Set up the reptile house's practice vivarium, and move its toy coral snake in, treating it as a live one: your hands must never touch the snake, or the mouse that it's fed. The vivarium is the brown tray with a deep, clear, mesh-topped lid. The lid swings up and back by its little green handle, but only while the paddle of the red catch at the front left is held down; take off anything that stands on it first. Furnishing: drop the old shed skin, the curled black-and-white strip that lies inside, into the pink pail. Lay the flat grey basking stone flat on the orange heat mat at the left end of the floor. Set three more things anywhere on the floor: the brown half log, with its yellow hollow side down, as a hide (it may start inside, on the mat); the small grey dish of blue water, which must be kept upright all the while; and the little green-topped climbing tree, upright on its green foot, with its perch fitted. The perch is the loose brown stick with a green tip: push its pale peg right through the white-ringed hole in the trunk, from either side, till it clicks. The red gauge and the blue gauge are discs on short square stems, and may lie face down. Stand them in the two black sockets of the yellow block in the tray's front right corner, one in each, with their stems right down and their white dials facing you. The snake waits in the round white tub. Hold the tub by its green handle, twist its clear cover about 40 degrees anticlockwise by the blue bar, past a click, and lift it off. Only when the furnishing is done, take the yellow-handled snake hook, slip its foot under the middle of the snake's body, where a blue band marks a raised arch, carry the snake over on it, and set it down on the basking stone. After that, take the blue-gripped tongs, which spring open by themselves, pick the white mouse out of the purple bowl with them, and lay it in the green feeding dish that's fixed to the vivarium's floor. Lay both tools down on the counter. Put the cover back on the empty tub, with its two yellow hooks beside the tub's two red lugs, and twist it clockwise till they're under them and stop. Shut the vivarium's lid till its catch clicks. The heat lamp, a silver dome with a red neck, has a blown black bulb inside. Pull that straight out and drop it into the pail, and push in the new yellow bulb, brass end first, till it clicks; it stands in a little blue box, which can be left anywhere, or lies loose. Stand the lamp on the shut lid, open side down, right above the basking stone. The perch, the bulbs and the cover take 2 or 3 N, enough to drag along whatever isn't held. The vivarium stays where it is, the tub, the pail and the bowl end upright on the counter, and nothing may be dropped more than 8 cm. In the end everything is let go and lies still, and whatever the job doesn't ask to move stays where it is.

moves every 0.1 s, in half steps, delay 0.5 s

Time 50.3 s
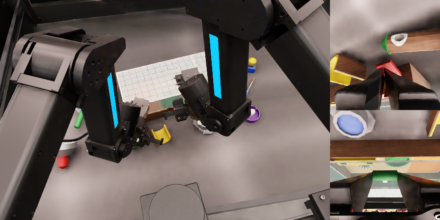C561 R516655340482577561404499472038 L481673326517584551405500531000

R498496501 L497510495
L497510497
L499510496
L497510495
L497510495
L499510496
R494472513 L497510495
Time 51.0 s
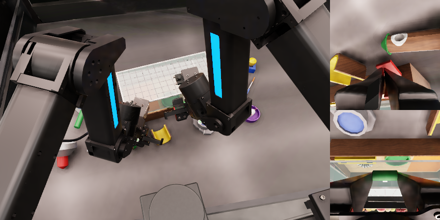C561 R516654340481577561404500471038 L481673326517584551405500531000

R491444525 L497510495
R490438528 L497510495
R487434542 L496482501
R484428554 L495454505
R482432561 L493448502494498500540
R479442565 L492460498492494500540
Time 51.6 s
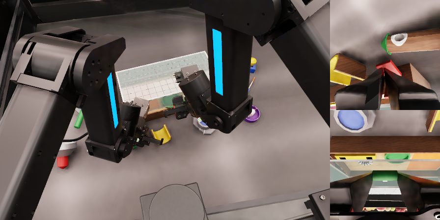C561 R516652341481577561404500471038 L481673326517584551405500531000

R481456555 L493472496492494500540
R480462559 L493484496486488498535
R479470563 L493492494480482499521
R481474557 L493494494480482499510
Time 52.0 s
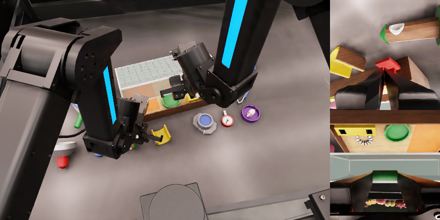C561 R514640347481577561404500471038 L481669326516585551405500531000

R481484555 L494494492480480499500
R479486565500500500490 L494496490478480498500
R479488563 L494496492480480499500
R479496563 L496496493480480499500
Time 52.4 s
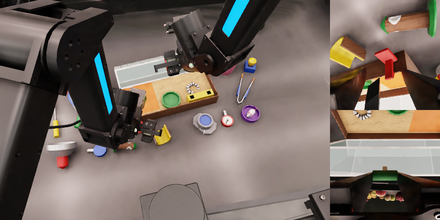C561 R510629359481576562404500471038 L480663326514587546404502527055

R477502569 L496496493477480500500
R479504563 L495496495479482501500
R482508551 L508496494475478500500
R485510548 L519496491471474499500
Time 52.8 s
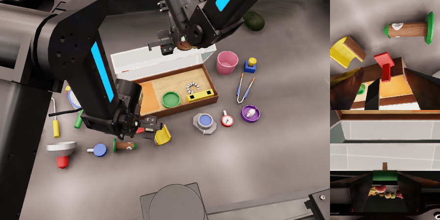C561 R506624371481576562404500471038 L479663324510593535401505514064

R484512543 L538496491468472498500
R487512540 L547500486465472499500
R491510525499500502523 L552500485465470499500
R495506509499500502523 L550500484465470499500
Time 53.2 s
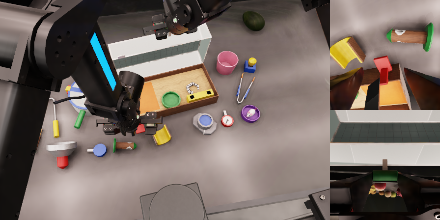C561 R502624385481576562404500471038 L479663323506597522400507500064

R497504503499502502520 L527502484475480500500
R505496495 L523500485477482500500
R509490488 L525500492479484501500
R510486486 L529498493480484499500
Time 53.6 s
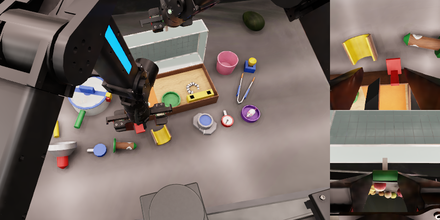C561 R500626392481577562404500471038 L485662324505600508401506485064

R506488491 L522498489484488500500
R508490494 L509500488489494501500
R508492494 L500500492494498500500
R508492494500506500500 L499500496
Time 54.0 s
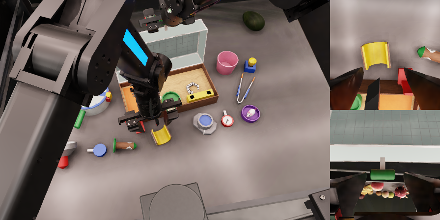C561 R499625392479576561405500468060 L492662323506600494405504470064

R508492492500506500500
R508492492498506501500
R507492496499506502500
R507498498498506501500
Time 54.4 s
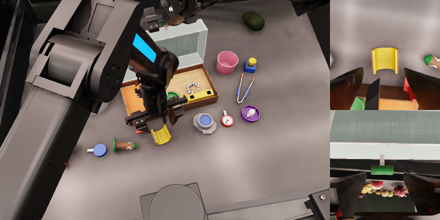C561 R500622389479576561405500468060 L497662322507599485407501463064

R506502500498506501500
R506504502498506501500
R506504502498506501500
R506504502498506501500
